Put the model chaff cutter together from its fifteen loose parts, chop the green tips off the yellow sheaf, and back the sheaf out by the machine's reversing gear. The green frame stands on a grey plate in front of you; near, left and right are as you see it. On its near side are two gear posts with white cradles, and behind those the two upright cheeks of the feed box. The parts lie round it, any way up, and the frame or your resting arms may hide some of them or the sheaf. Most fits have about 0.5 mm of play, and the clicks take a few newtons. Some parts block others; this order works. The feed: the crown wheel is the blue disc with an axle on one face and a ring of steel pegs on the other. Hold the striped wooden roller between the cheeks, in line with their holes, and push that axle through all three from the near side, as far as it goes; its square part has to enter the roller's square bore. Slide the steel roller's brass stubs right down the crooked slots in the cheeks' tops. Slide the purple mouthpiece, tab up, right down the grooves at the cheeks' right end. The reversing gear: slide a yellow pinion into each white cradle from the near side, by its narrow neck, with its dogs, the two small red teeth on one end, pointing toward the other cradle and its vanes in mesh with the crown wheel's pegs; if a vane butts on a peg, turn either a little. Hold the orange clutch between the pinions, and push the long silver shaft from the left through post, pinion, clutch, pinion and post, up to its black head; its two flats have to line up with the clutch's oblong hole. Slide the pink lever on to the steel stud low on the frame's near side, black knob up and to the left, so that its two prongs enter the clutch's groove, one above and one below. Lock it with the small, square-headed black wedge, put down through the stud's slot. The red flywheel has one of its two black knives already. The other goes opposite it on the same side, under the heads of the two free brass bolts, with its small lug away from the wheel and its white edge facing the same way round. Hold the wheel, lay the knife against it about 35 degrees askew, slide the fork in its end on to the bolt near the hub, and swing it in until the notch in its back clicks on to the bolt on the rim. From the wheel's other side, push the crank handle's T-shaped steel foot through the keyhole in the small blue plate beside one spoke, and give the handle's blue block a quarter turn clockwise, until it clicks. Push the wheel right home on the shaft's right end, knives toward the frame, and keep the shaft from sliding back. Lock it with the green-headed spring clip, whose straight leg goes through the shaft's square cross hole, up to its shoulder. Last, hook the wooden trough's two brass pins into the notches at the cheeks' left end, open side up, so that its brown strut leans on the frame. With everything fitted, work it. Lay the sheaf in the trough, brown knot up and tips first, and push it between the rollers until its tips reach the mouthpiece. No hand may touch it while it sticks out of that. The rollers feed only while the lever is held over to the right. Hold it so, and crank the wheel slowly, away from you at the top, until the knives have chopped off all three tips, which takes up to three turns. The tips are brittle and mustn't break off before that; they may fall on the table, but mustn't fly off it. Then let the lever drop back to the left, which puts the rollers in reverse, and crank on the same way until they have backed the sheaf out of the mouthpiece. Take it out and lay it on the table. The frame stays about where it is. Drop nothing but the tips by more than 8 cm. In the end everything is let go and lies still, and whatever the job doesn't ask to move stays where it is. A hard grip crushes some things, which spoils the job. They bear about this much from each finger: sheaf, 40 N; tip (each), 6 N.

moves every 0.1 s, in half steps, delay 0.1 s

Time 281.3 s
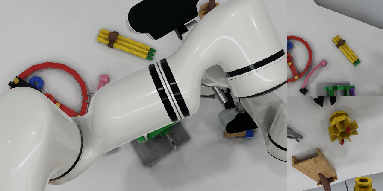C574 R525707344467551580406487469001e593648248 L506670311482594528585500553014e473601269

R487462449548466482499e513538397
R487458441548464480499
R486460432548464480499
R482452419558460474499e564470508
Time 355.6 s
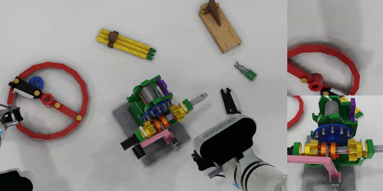C574 R525712287472587541584501554016e599636261 L425712304488587548403500475022e442656214

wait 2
L499522504
L499544508
L499552506
L499546508e478494496
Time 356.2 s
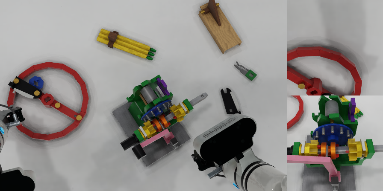C574 R525712287472587541584501554016e600636261 L425719305488587548403500475022e442656214

L499538508e470492497
L491520502
L493516505
L498516510
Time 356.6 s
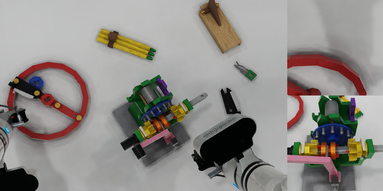C574 R525712287472587541584501554016e600636261 L424725306488587548403500475022e439655214

L500514510e475490505
L500510510e471488505
L493508507
L496508509
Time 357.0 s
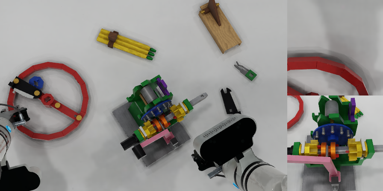C574 R525712287472587541584501554016e600636261 L424728307488587548403500475022e436654215

L500510510
L500508510e484492507
L501504506500502500478e483492503
L497498504502502502478
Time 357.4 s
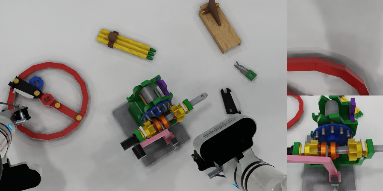C574 R525712287472587541584501554016e600636261 L424730309488587548403500475012e435654216

L500498502502500502489
L502498502500500500490
L502500502500502500490
hold
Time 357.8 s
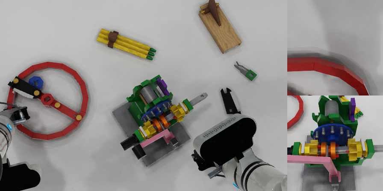C574 R525712287472587541584501554016e600636261 L424729309488587548403500475012e434653216

hold
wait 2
R486484508509492504500 L500474500
R470468517519484508500 L502450500500498498490
R451446525528472511500 L536438494497490481490
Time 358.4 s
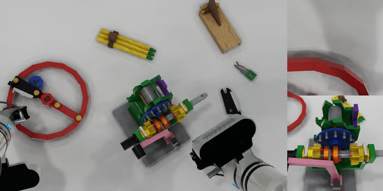C574 R522709288467583545581500559016e601635261 L424725309488587548403500475012e434653217

R439432534536464515500 L568440484494482466490
R432430536540460517500e531492487 L594440485496480457490
R434438537540460517500e532496481 L601444482494478454490
R440452538538464517500 L604446478493476452490
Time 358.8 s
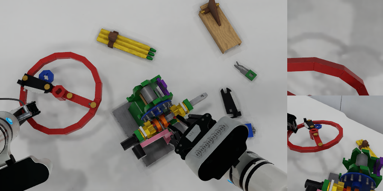C574 R507694295443563553561489578016e604634260 L440713305506590543412525459012e434653218

R442458540538462515500 L605444481493476452490
R440468538538462513517 L603444480493478452490e512504502
R440472538540462513517e498534465 L606444479495478452490e511504494
R451484525530470512511e491544458 L579456482497482463490
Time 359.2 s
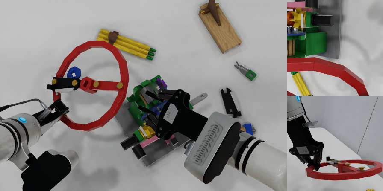C574 R493685304422539549540469587031e607636256 L461702300529586542435550442012e438654219

R465494516519478510500 L560468485497488471490
R480500507509488506500 L532484492497494485490
R494506499 L513494496e490498498
R498504498 Le486496497
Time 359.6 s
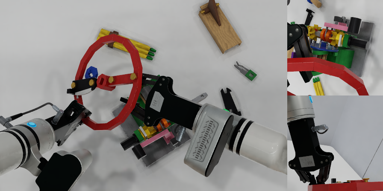C574 R489684306416531545533463587033e605641250 L469698298537583542445556438012e440655218

hold
hold
hold
hold
hold
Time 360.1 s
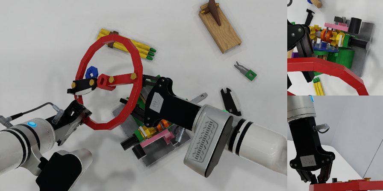C574 R489684306416531545533463587033e604642250 L469698298537583542445556438012e439655218

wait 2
R486506508
R475510514
R472508511
R476506508
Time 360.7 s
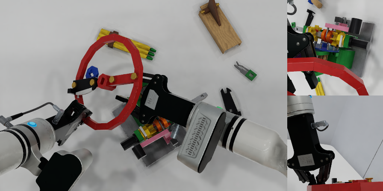C574 R485686308416531545533463587033e601643251 L469698298538583542445556438012e439655218

R480504509500500502500
R482504507
R485504505
R487502504
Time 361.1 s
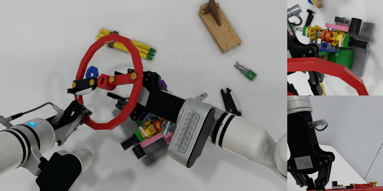C574 R482687310416531545533464587033e598645252 L469698298537583542445556438012e439655218

R487502506
R487502506
R489502504
R494500501500500500467
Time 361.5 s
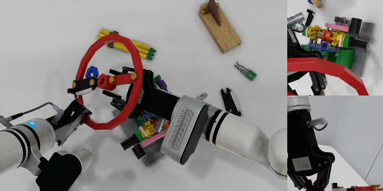C574 R480687311416531545533464587033e595645253 L469698298537583542445556438012e439655218

R496500499500500500467
R498500500500500500475
R500500500500500500475
R500500500500500500475
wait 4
L500500500500500500514
L500500500500500500510
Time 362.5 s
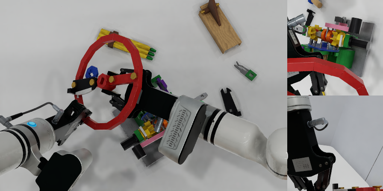C574 R480688311416531545533464587026e595645253 L469698298537583542445556438013e439655218

L500500500500500500507
hold
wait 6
L490478488
L482458478
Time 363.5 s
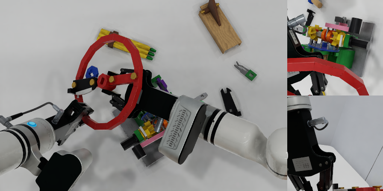C574 R480688311416531545533464587026e596644254 L469696297538583542446556438021e438654218

R523486498501498494490 L486468479486488485507
R547474497502494488490 L495484481471476468507e470484519
R587452502508488479490 L506498487464472461505e474486520
R613442503509484473490 L508508491463470461500
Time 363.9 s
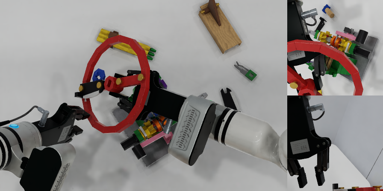C574 R488683308416537540526462589026e604631259 L468692293548581534467553422027e434652221

R628440503510482469490 L512510492461470458500
R631448504508484469490 L514510492461470458500
R634464500508484469490 L514510492463470459500
R636478499506482469490 L516510491463470459500
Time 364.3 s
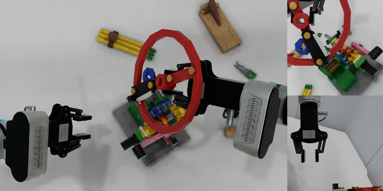C574 R512673307421552531506455589026e619604262 L471694292565571525500533406028e434651224

R639502497501482470490 L518510489461468458500
R640520499501484470490 L518512489461468458500
R634548502498486469490 L521514488461468458500e498504487
R624564502496484469490 L523518488461466458500e502506480
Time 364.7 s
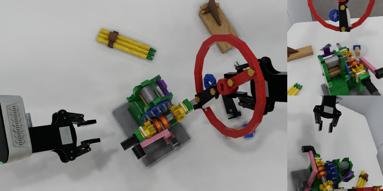C574 R538677305430568520483456588026e624591258 L475696290580556524528501404028e436653223

R568588519494480464490e458498551 L530534479463462467500
R515604531495476460490e420516591 L542546469462458475500
R445590543498472467490 L553546477476472487500
R417588544497476473490 L552542493491484496500
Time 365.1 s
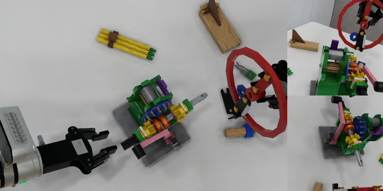C574 R547697310449585508460468586026e613593267 L483704285582548532549472417028e441656216

R417570532497480481490 L544528506496494499500e514506478
R435554521499486486490 L533522508e494500489
R468530508498492491490e455536514 L509514506500498502473
R485508503e489520502 L500506500500498500473
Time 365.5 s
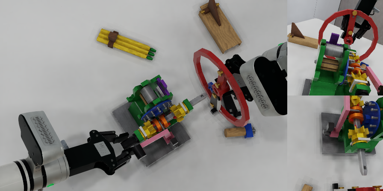C574 R534708315458591502448474582026e596601278 L490708287581548534551471419016e445657213

R502504500 L498502500500500500485
R506504499 L500500500500500500486
R504502501 L500500500500500500486
R504502501
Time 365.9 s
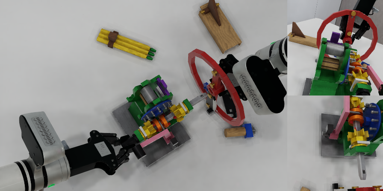C574 R534708315458591501448475582026e594603279 L490708287581548534551471419016e446657211

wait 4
L498500500513500508490
L498500502527500517490
L500502502531498520490
L500502502531498520490e510500443
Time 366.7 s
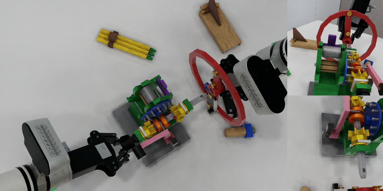C574 R534708315458591501448475582026e595603278 L490708287576550541553489416016e448658206

L498502502531498520490e503496442
L496500499531498520490
L496500499531498520490
L498500502531498518490e517492454
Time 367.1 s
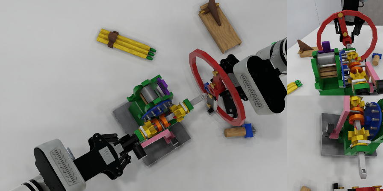C574 R534708315458591501448475582026e595603278 L489708287569549553552518416016e452658196

L498502500517498509490e501494470
hold
hold
hold
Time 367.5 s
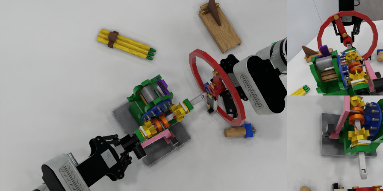C574 R534708315458591501448475582026e595603278 L489708287566548557552526418016e453657192

hold
R498500500
R498498498
R496498497502502500490
R494498497e516512493
R493498495e516518493
R496504491
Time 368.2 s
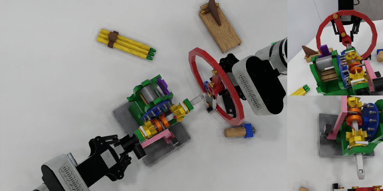C574 R534708316458591504450473582026e596604278 L489708287566548557552526418016e453657192

R494504489500498502490
R491500494
R495500495
R495500495
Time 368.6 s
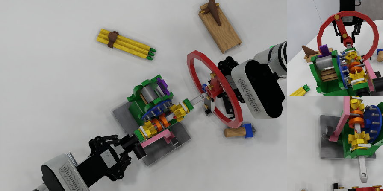C574 R533708314457590503449473582026e597605277 L489708287566548557552526418016e453657192

R495500495e507512495
R494500497e507516495
R495502493
R494502491
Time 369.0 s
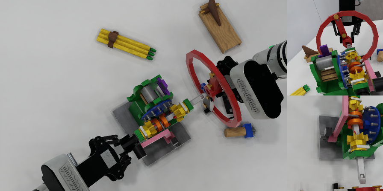C574 R532708314457590503449473582026e598606277 L489708287566548557552526418016e453657192

R491500492
R493500495
R492498497
R492498499
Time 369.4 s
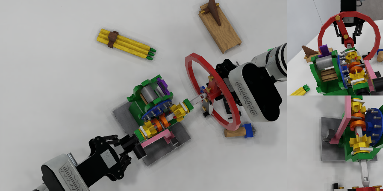C574 R532708313457590503449473582026e598607277 L489708287566548557552526418016e453657192

R491498496
R491500496e503510496
R491498494e503510496
R494502491
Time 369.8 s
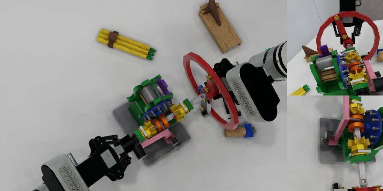C574 R531708313457590504449473582026e598607276 L489708287566548557552526418016e453657192

R493502493
R492500497
R492500497
R494500497
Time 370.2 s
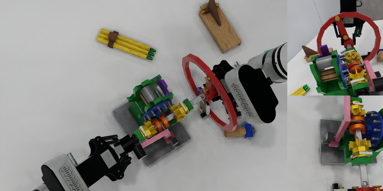C574 R530708312457590503450473582026e598608276 L489708287566548557552526418016e453657192

R495500495
R495500495
R494500497
R494500497
R496500497
R496500497
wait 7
R491500494
R484500489
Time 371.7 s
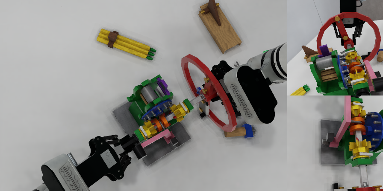C574 R530708312458590503449473582026e598607277 L489708287566548557552526418016e453657192

R478498486
R473498481
R486500489
R486498489
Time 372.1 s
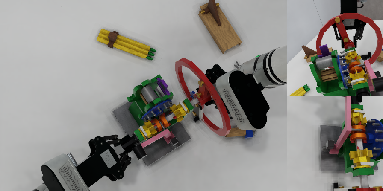C574 R526708310457590503450473582026e597607277 L489708287566548557552526418016e453657192

R487498492
R488498490e500510498
R486498489e500512498
R486500489
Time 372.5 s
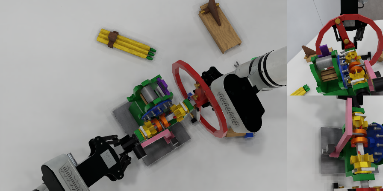C574 R525708309458591504449473582026e596607277 L489708287566548557552526418016e453657192

R486500489
R489500492
R491498492
R493498495
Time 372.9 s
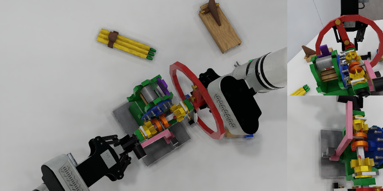C574 R524708308458590504449473582026e596608277 L489708287566548557552526418016e453657192

R495500495
R495500495
R495498495
R495498495
R497500495
R497500495
R496498497
R496498497
R496500497
R496500497
R496500497
R496500497
R496500497
R496500497500500500514 L500500500500500500514
R496498497500500500507 L500500500500500500511
R500500500500500500505 L502498500500500500508
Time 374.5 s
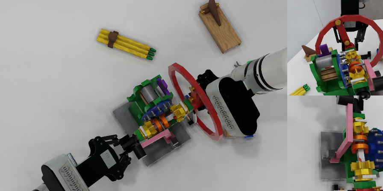C574 R522708307457590503449473582033e596608277 L489709287566549557551526418025e453657192

R507502505 L504492503
R510502510 L504494503
R509500508 L504494503
R507500505 L504496501
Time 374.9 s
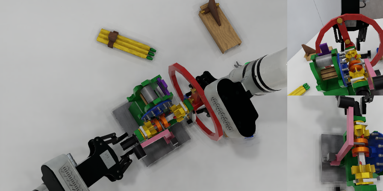C574 R522708307457590503449473582033e595608277 L489709287566549557552526418026e453657192

R504500503 L502496500
hold
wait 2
R510482500 L486490487
R521462498 L470480474
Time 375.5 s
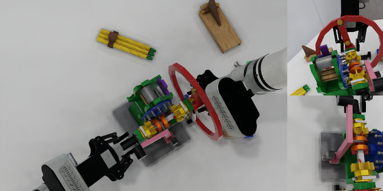C574 R523707307457590503449473582033e598607277 L489707286567548557551526418026e452656191

R536466505497514508500 L466482473e459486470
R549482511496528513500 L473486479e452484471
R572516515490546521500 L482494487
R578532518487560526500 L491500496
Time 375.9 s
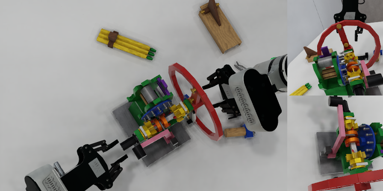C574 R531703310449586509468472590033e608607270 L484704282566548557552526418026e446654186

R590546519485566528492
R584544519486564530492 Le467488492
R586550518484566530495 Le459486490
R583550513482566529500 L494504497
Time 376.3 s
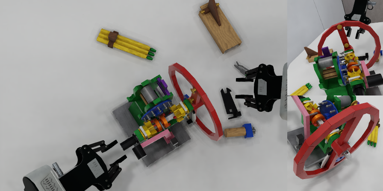C574 R549711315440576527517479596026e620618255 L483704282566548557552526418026e443653185

R583550513482566529500
R581548515484566530500
R564542508487552524500 Le466488496
R544532504490538519500 Le464486495
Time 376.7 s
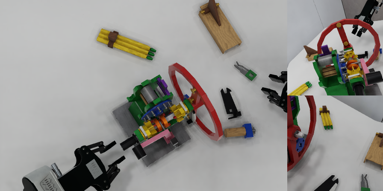C574 R565719319443568546559496580026e623630241 L484704282566548557552526418026e441652185

R518516501494520511500 L496502499
R502506498497506504500
R496500499
R496498501
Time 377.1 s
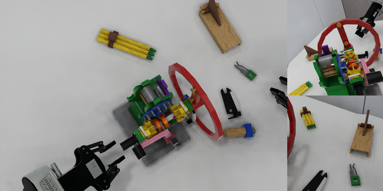C574 R568722319444566549566501575026e622633237 L483704282566548557551526418026e438651185

R496498501
R496498501
hold
hold
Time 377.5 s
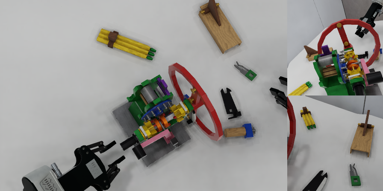C574 R568721319444566549566501575026e621634238 L483704282566548557552526418026e438651184

hold
R483508515
R466516528
R459520533
R464520528
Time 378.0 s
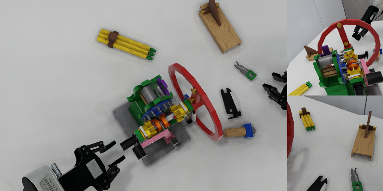C574 R562724323444566549566501575026e618636241 L483704282566548557552526418026e437651184

R474518522
R481512515
R486510512
R488512510
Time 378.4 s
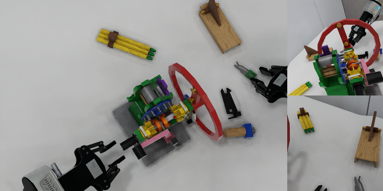C574 R558727327444566549566501575026e613638245 L483704282566548557552526418026e437651184

R490512508
R490510508
R493506507
R495506505
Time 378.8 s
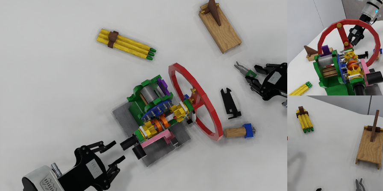C574 R556729328444566549566501575026e610640247 L483704282566548557552526418026e437651184

R497506504
R495506505
R495506505
R497504504500500500474
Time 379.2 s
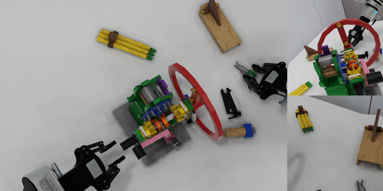C574 R555730329443566549566500575026e608641248 L483704282566548557552526418026e437651184

R500502500500500500474
R500500500500500500484
R502500500500500500484
R502500500500500500484
hold
